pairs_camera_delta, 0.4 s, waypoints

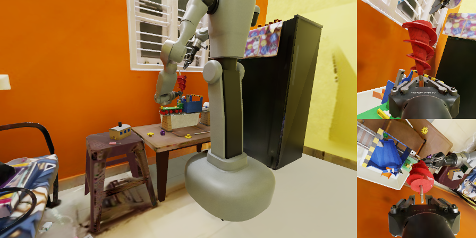R 52 -430 1400, -49 86 12, -38 -9 -92, 25. L 31 -215 1378, 48 -23 85, 84 -16 -52, 10. Camera 450, 1 -97 -25

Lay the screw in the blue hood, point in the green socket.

R: position x=-1 y=-15 z=+17 rotation rx=+3.5 ry=+2.3 rz=+5.0 grip=-1 | L: position x=+13 y=-15 z=+14 rotation rx=-2.1 ry=-1.3 rz=-6.2 grip=-10
